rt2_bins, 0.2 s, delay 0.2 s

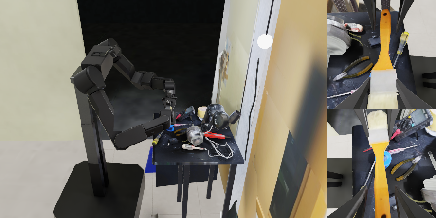R 414 -55 139, 1 66 -75, 100 -1 0, 43. L 411 52 134, 7 -71 -70, -100 -10 0, 36. Camera 551 -1548 1251, -9 82 -56, 99 11 0

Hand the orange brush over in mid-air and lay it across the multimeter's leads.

0 129 111 138 127 128 126 144 127 129 127 129 128 128 203
